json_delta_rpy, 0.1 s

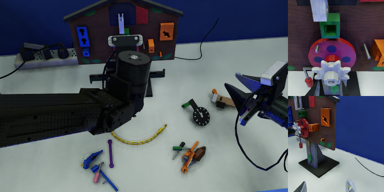R 384 -234 181, 77 63 4, 63 -78 2, 43. L 472 20 187, 96 -1 -27, -1 -100 -1, 23. Camera -43 22 618, 68 -6 -73, -9 -100 0

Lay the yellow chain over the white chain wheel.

{"right": {"position": {"x": 11.8, "y": 10.0, "z": -13.2}, "rotation": {"roll": -4.8, "pitch": 1.9, "yaw": 0.2}, "grip": 0.22}, "left": {"position": {"x": -8.2, "y": 8.3, "z": 0.0}, "rotation": {"roll": -0.1, "pitch": -0.4, "yaw": -1.2}, "grip": 0.25}}
